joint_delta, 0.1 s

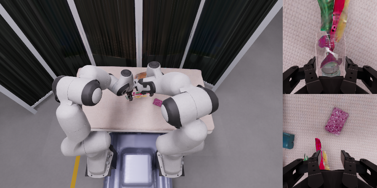R joints 5 -2 12 -145 1 144 61, 438 -120 148, 0 0 -100, -100 0 0, 42. L joints 10 16 -31 -141 21 154 -13, 444 54 66, 2 0 -100, -94 -33 -2, 54. Camera -194 -38 1204, 50 -1 -86, 0 -100 1

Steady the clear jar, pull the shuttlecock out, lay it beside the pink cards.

R506554504534476516538498 L524511479511497480605460
